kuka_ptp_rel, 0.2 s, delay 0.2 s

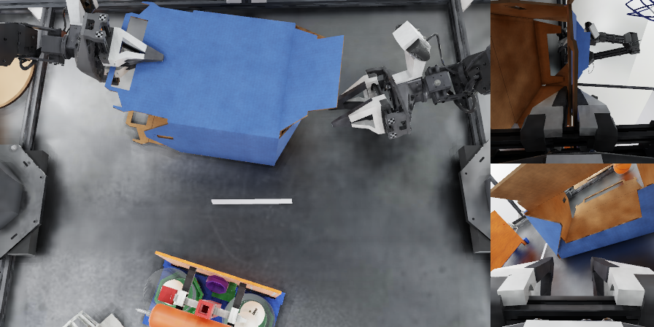R joints -59 22 60 -71 -73 39, 143 -150 70, -17 96 -24, 86 2 -51, 41. L joints 68 13 52 -103 75 66, 220 158 133, -7 -99 -14, -1 -14 99, 2. Camera -173 -7 781, 30 2 -95, 0 -100 -2

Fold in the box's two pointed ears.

R: PTP_REL {A1 -3.51, A2 -1.37, A3 -1.84, A4 -2.24, A5 1.39, A6 -1.66}
R: GRIP(27.5)
L: GRIP(0.0)
